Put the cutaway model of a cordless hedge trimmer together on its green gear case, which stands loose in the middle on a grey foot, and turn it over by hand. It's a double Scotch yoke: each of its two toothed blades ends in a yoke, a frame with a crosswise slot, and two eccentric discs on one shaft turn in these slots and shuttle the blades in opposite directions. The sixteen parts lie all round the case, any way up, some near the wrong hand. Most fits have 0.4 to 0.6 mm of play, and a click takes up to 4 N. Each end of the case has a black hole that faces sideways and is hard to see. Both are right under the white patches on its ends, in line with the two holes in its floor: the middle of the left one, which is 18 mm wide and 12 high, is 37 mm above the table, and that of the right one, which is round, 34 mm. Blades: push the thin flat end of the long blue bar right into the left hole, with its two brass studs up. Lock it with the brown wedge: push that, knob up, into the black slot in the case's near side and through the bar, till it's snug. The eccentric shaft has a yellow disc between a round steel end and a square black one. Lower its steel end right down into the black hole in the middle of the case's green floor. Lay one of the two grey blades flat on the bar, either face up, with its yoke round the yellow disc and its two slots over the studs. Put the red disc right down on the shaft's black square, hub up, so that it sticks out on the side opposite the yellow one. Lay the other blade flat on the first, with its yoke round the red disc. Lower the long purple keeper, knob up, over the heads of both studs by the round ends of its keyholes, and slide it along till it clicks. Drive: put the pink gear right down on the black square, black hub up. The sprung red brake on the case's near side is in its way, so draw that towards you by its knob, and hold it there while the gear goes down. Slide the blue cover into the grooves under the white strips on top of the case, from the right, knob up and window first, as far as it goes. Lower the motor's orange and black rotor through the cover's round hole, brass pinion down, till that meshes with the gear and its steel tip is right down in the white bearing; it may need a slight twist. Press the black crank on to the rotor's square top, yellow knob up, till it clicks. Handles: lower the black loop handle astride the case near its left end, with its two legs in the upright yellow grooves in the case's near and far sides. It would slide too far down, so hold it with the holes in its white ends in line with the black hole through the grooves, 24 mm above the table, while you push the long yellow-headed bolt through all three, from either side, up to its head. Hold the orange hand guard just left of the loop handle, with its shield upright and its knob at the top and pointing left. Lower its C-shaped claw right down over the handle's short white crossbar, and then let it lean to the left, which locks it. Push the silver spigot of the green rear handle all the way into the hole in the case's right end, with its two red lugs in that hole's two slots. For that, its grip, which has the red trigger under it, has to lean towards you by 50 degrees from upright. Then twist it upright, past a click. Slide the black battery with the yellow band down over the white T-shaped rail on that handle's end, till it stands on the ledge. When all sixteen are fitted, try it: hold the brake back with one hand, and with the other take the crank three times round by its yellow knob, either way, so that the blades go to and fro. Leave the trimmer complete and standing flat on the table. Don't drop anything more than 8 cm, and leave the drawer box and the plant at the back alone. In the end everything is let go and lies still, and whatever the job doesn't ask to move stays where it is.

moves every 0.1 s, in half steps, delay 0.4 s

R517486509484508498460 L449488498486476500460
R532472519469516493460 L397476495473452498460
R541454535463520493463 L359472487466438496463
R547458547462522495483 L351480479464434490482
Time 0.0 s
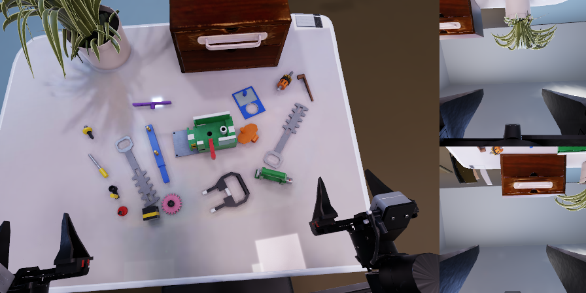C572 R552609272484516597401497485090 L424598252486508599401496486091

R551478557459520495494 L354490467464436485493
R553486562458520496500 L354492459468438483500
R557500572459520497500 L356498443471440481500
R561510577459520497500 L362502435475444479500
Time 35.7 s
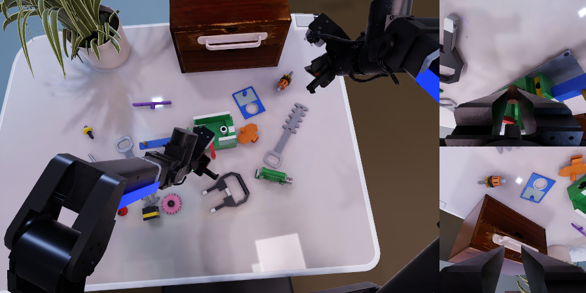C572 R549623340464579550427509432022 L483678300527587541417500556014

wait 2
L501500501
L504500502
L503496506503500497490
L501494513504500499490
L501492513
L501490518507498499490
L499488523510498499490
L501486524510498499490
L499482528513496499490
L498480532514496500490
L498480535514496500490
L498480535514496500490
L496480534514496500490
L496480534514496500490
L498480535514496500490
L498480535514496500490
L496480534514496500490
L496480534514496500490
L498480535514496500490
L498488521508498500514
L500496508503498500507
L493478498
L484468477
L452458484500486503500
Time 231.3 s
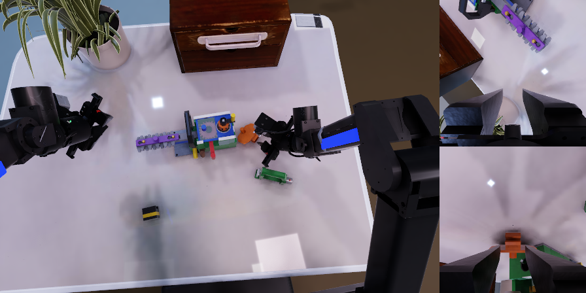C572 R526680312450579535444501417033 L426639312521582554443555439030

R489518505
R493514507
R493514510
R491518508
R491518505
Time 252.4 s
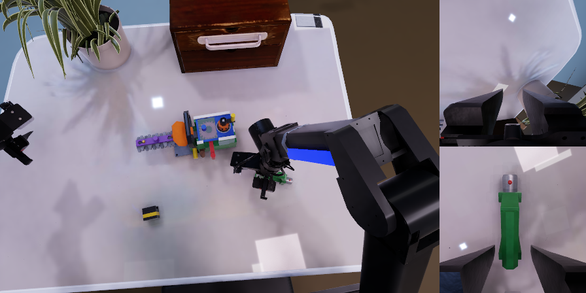C572 R527679283499600499476499403048 L367646311498580560435454560030

R497516506
R498510507
R497504508
R497498508
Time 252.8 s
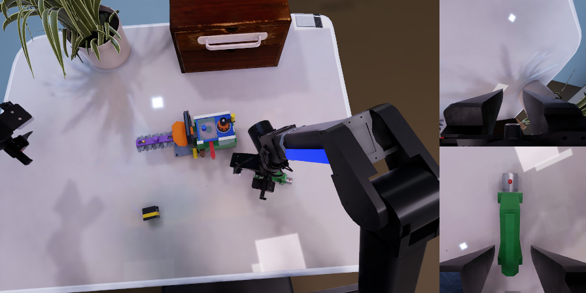C572 R527682283499600499476499403048 L367646311498580560435454560030

R496498507
R497498506
R497498506
R497498506
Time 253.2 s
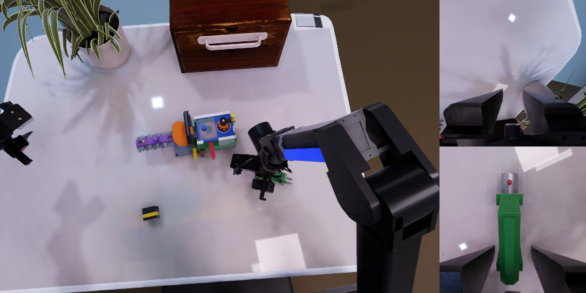C572 R528683283499600499476499403048 L367646311498580560435454560030

R498498504
hold
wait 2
R500500500501502501468
R500500500501502501468
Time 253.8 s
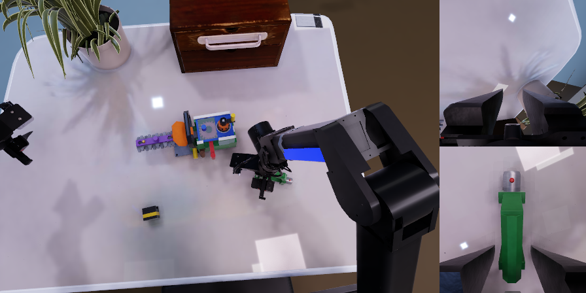C572 R527683283499600500476500403048 L367646311498580560435454560030

R500500500500502500480
R501500499500500500489
R500500500500500500489
R500500500500500500489
R501480499
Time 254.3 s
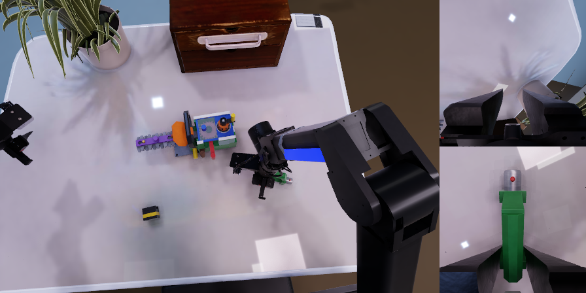C572 R527683284498600501476500403028 L367646311498580560435454560030

R500460500
R501430504503510500490
R501412507504518502490
R499440523511548506490
R500476535517572509490
R503506544519586515490
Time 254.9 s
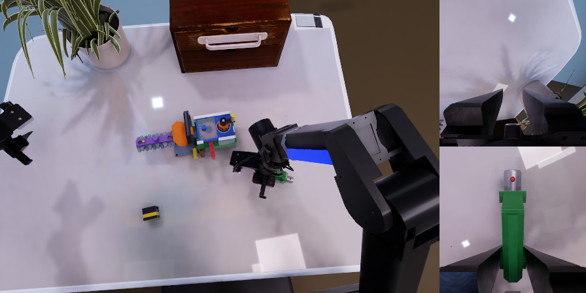C572 R527677285497600502475502403028 L367646311498580560435454560030

R503512552523590519490
R500512558525592523490
R501512557523590528490
R504508557522590532490
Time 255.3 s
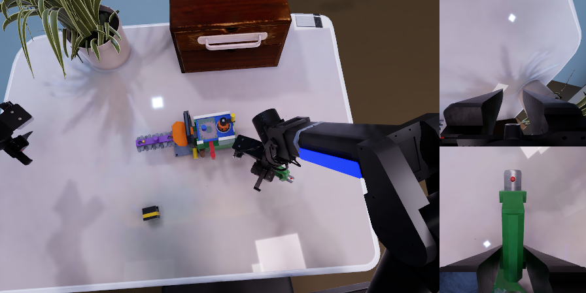C572 R526669289495599510447506415028 L367646311498580560435454560030

R505504558522590532490
R505500555522588537490
R507496554521586540490
R511494556521584543490
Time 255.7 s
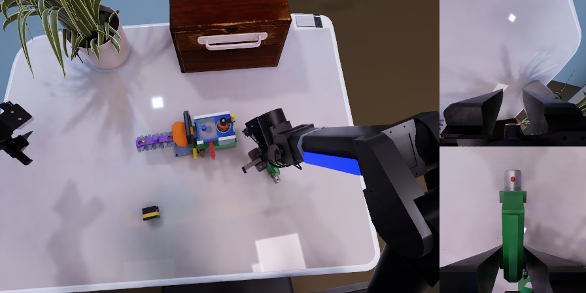C572 R525671300491596527410503456028 L367646311498580560435454560030

R510490554521584546490
R514484553521582549490
R515480551521580552490
R518476549520578556490
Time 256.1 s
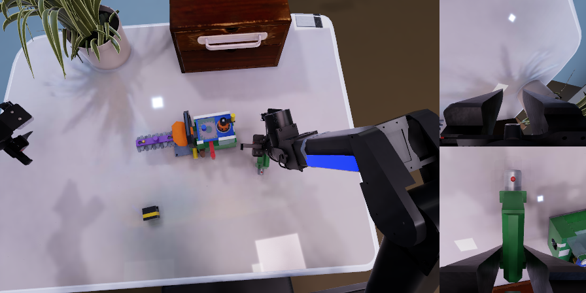C572 R527671311488589545403480513028 L367646311498580560435454560030

R520474547519576559490
R523480545519572561490
R523486542521570563490
R519524532517554550490
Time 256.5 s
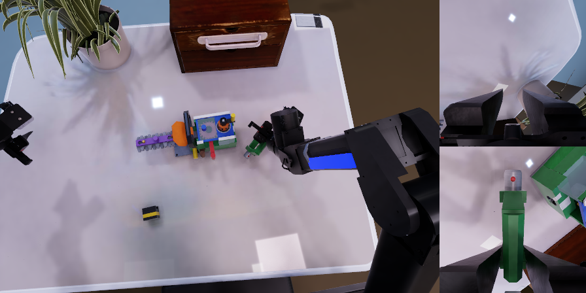C572 R530668319487579559430450551028 L367646311498580560435454560030

R512558524514540536490
R497560511509522519490
R483540508510512507490
R481510512510504502490
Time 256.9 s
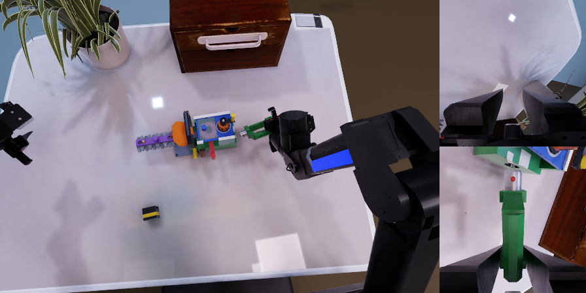C572 R535668325486569572477428565028 L367646311498580560435454560030

R493498510507504499490
R505492509504504499490
R507494507504504499490
R504494507
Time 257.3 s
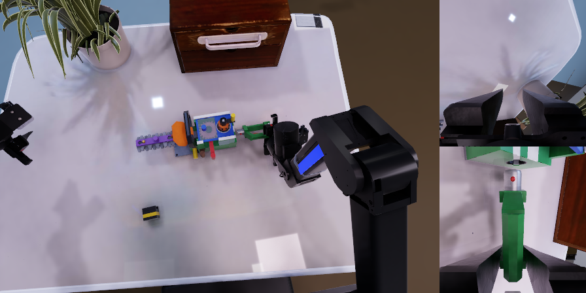C572 R533678325486566574488425565028 L367646311498580560435454560030

R504494507
R503494506
R503496503
hold
hold
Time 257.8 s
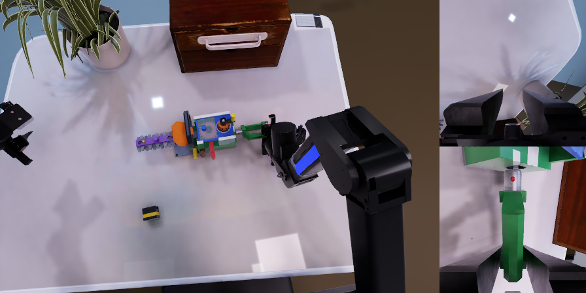C572 R533678326487565575489424565028 L367646311498580560435454560030

hold
hold
R497500500
R496500498503500500490
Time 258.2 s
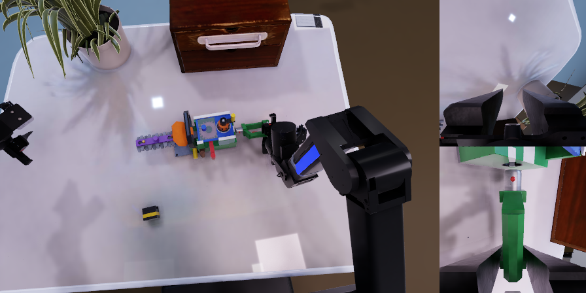C572 R534677326488565575489424564028 L367646311498580560435454560030

R493500498
R493502498
R493504496
R493504496
R492504497
R492504497
R489504497
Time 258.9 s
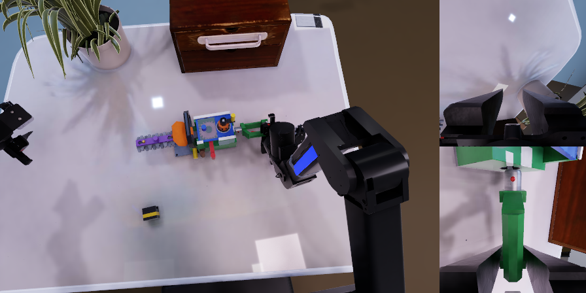C572 R533677326488563576489423563028 L367646311498580560435454560030

R489502497
R486502497
R484502498
R482502498
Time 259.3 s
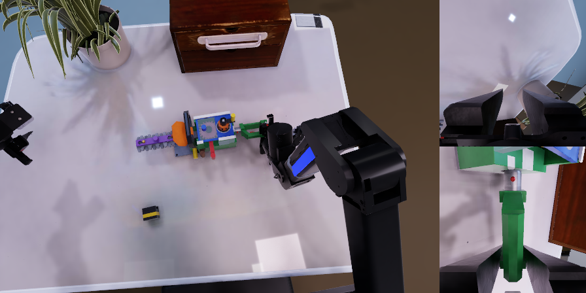C572 R532677326490563577489423563028 L367646311498580560435454560030

R482502498
R482500498
R484500498
R482500498
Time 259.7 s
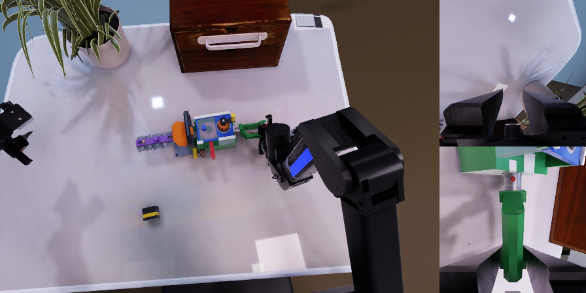C572 R531677326490564576489423563028 L367646311498580560435454560030

R480500497
R477500496
R476500498500494506490
R475500496498492507490
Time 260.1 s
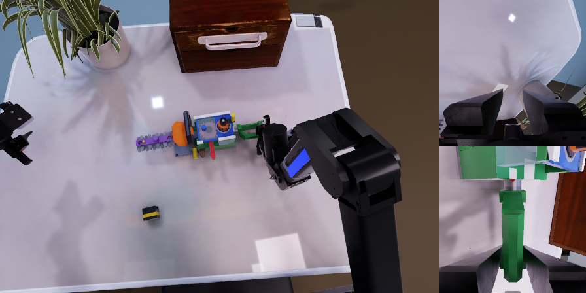C572 R530677325490564576489423563028 L367646311498580560435454560030

R473498498498490507490
R472498496498490507490
R475498496498490507490
R477498496500490506490
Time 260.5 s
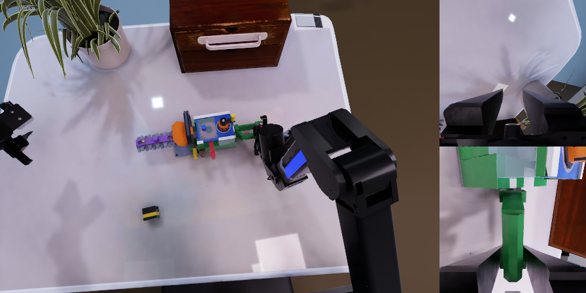C572 R528677325490564576489423563028 L367646311498580560435454560030

R477498496500490506490
R477498496500490506490
R477498496500490506490
R477498496500492506490
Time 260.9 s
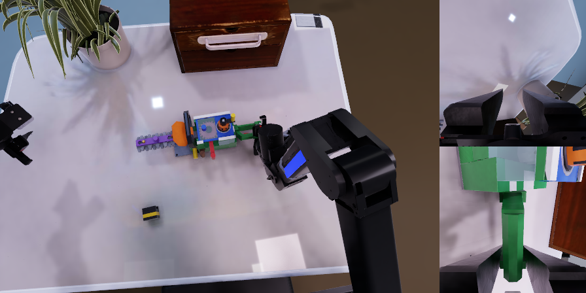C572 R527677325489564576489423563028 L367646311498580560435454560030

R480498497500492506490
R500500500500500500490
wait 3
R496500498500498503490
R492500500
R484498498501494504490
R480498497500492506490
R480498497500492506490
R480498497500492506490
R479498498500492506490
R479498498500492506490
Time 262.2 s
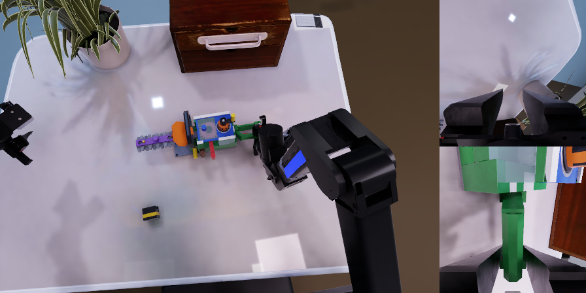C572 R527677325489564576489423563028 L367646311498580560435454560030

R480498497500492506490
R480498497500492506490
R480498497500492506490
R480498497500492506490
R480498497500492506490
R486498500491494503490
R492498500484496501490
R490500498477496499490
R490500498477498499490
R490500498476498501490
R492500500476498501490
R490500498475496499490
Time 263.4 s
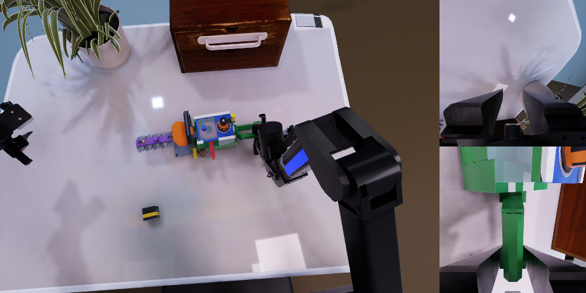C572 R527677325489569571488428568028 L367646311498580560435454560030

R490498498472498499490
R490498498468498498490
R490500498463498496490
R492500497459498497490
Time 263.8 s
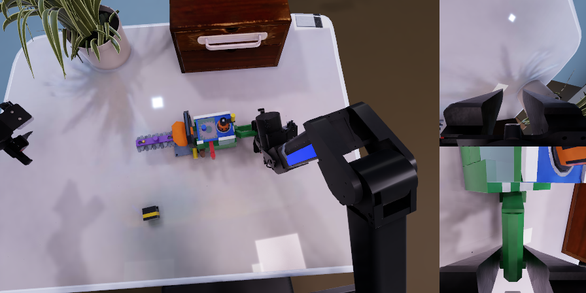C572 R527678326491579561486438578028 L367646311498580560435454560030

R492500497456498497490
R492500497456500497490
R492500497455500496490
R490500495456500497490
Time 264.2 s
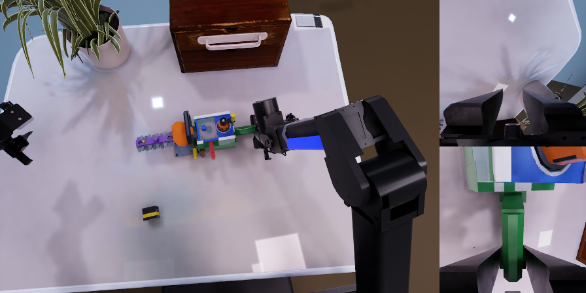C572 R527678327494589545484454587028 L367646311498580560435454560030

R492500494459502497490
R492500494462502497490
R492500494462502497490
R492500494476502501490
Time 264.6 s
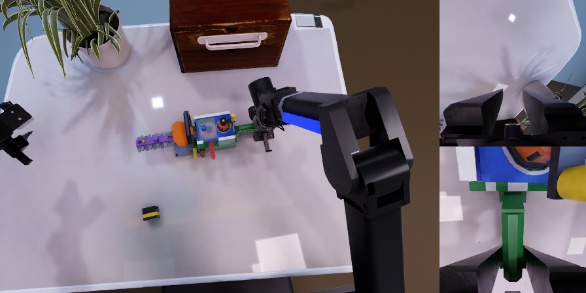C572 R527679327499599516482484597028 L367646311498580560435454560030

R492500494489502502490
R500500500500500500490
hold
hold
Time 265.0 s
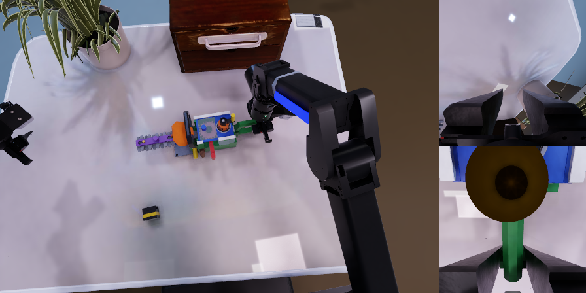C572 R527679328502600497482503598028 L367646311498580560435454560030

hold
hold
R500500500500500500517 L500500500500498500526
R500500500500500500517 L500500500500500500526
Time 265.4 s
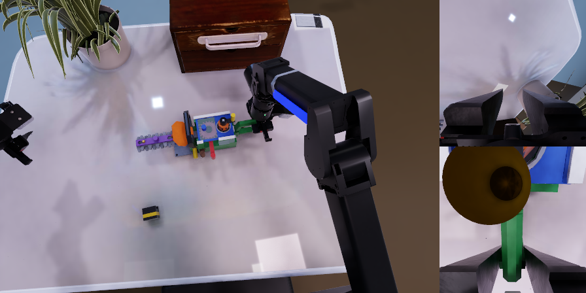C572 R527679328502600496481504598028 L367646311498580560435454560030

R506482500499502496513 L547522486492508497516
R528466498496502487500 L594544472485516492500
R539442507500504489500 L630560457480524491500
R545430513503504489500 L639564449479528489500
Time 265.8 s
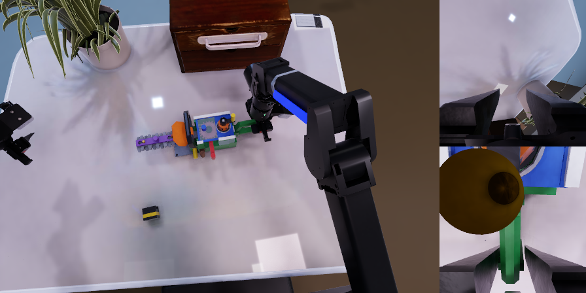C572 R523679328496600497480502598042 L367646311498580560435454560054

R574424532509506489500 L631556437480528491500
R599424547512508489500 L628550429482528490500
R613426553514508489500 L627546419482530490500
R613428547514508489500 L624544413481530488500
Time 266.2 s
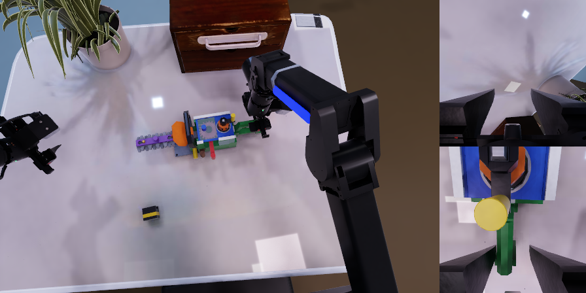C572 R523672329496600498481501598044 L384653305508585552439463570056

R574460521506504489500 L619538402479530489500
R541486503500502489500 L615534395479530489500
R523504492496500490500 L607528386480530491500
R523506492496502490500 L601524380480530491500
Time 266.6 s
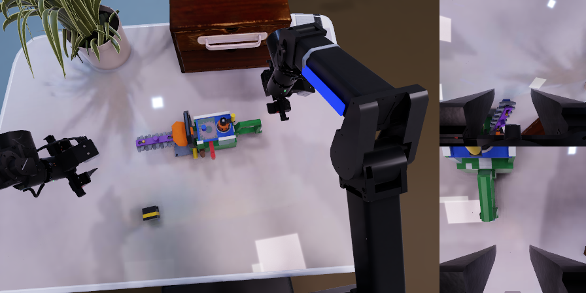C572 R538655340496600509486490599044 L411664288523591535452479585056

R524506491496502490500 L588534395482526492500
R524506491496502490500 L579548412485522492500
R521504494496502490500 L545536449493512496500
R517502498499502493500 L518514478497504497500
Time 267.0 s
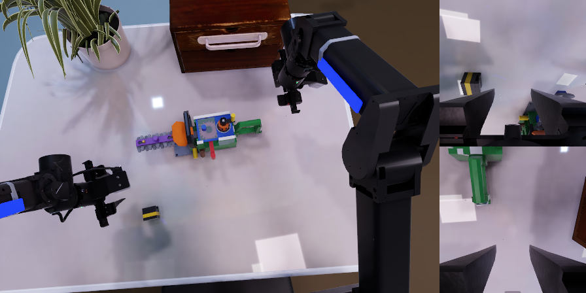C572 R540653341496599511486488598044 L431669267533593517467494594056

R508502500 L503500497
R503502500 L503500494
L503500492
L503500492
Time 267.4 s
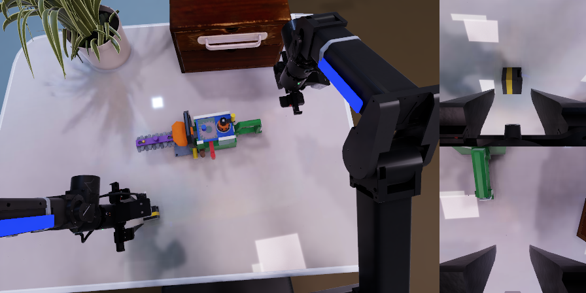C572 R543653340500600509486491599044 L441675257537593509477500597056

L503500492
L503500494
hold
hold
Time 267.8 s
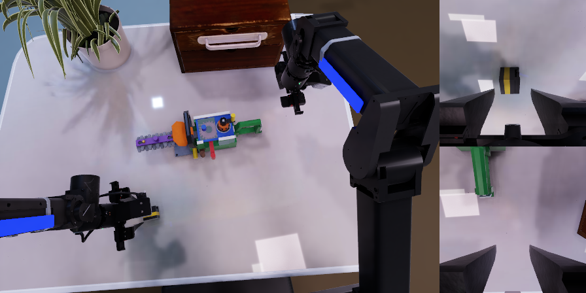C572 R543653340501600509486491599044 L441675257537592510477499597056

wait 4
L507516502
L514532503
L510526505
L505522509
L505524509
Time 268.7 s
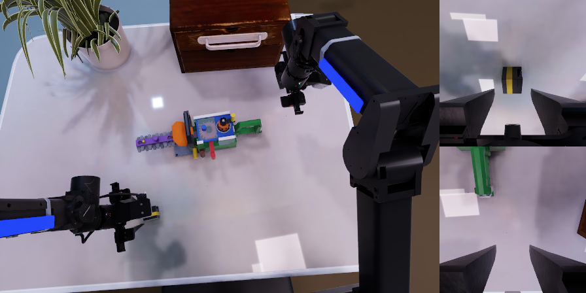C572 R543653340501600509486491599044 L441676256537592509476500597056

L508528506
L505520506
L501516507
L503516506
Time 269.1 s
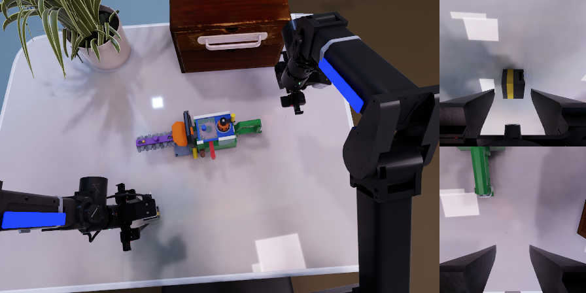C572 R543653340501600509486491599044 L444681256538592508477501597056

L503516506
L503518506
L501518504
L500514503
